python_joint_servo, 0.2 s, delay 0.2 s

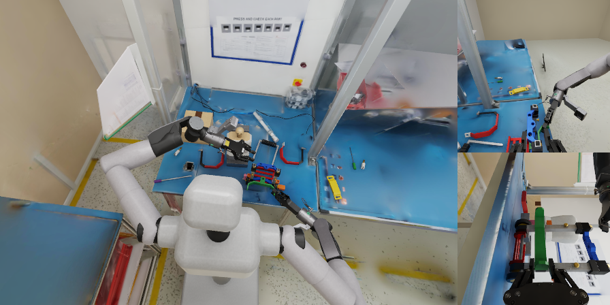R joints -61 47 25 -112 -68 -42 -39, 276 -229 69, 64 77 0, 1 0 100, 23. L joints -91 42 83 -104 -78 26 -42, 345 -101 272, -16 -90 -40, -99 16 2, 30. Camera -199 -34 1173, 52 3 -85, 7 -100 1
right.servo_j([-1.072, 0.823, 0.437, -1.961, -1.181, -0.727, -0.689])
right.gripper.move(0.023)
left.servo_j([-1.582, 0.739, 1.448, -1.823, -1.363, 0.449, -0.735])
left.gripper.move(0.030)

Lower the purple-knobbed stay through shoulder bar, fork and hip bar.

right.gripper.move(0.000)
left.servo_j([-1.257, 0.822, 1.180, -1.797, -1.296, 0.373, -0.805])
